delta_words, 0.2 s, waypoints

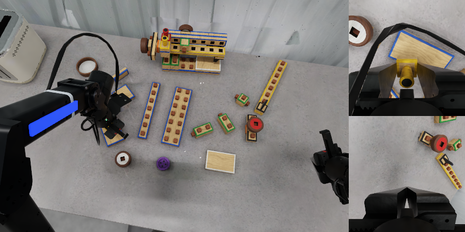R 362 574 110, 3 91 42, -28 -39 88, 0. L -203 686 230, 0 100 1, -78 0 62, 31. Camera 757, 0 93 37, 100 0 0

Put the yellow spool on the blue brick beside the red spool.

R right 0 tipaway 0 L left 6 up 56 away 30 ccw 8 close 31
